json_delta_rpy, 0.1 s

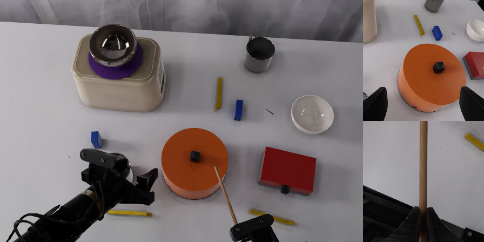R 94 -128 168, 20 17 -96, 37 -92 -9, 6. L 253 115 221, 69 -45 -57, -33 -89 31, 71. Camera 5 6 981, 43 3 -90, 7 -100 0

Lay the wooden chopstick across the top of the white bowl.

{"right": {"position": {"x": 7.4, "y": -11.4, "z": 1.7}, "rotation": {"roll": 0.5, "pitch": -0.8, "yaw": -1.0}, "grip": 0.00}, "left": {"position": {"x": 5.8, "y": -7.7, "z": -4.5}, "rotation": {"roll": 1.5, "pitch": 1.7, "yaw": 0.3}, "grip": 0.67}}
